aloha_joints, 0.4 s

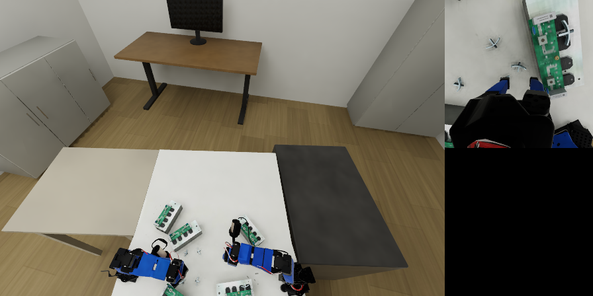R joints 24 21 -8 77 10, 49 -71 39, 0 1 -100, -8 -100 -1, 34. L joints 0 2 9 79 -122, -29 115 56, 0 1 -100, -75 66 1, 32. Camera -80 -37 876, 64 3 -77, 7 -100 1
[-0.002, 0.039, 0.163, 1.371, -2.126, 0.28, 0.422, 0.373, -0.147, 1.349, 0.177, 0.30]

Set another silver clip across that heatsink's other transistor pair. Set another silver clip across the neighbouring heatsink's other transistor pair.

[-0.015, 0.061, 0.235, 1.277, -2.286, 0.27, 0.422, 0.373, -0.147, 1.349, 0.177, 0.31]
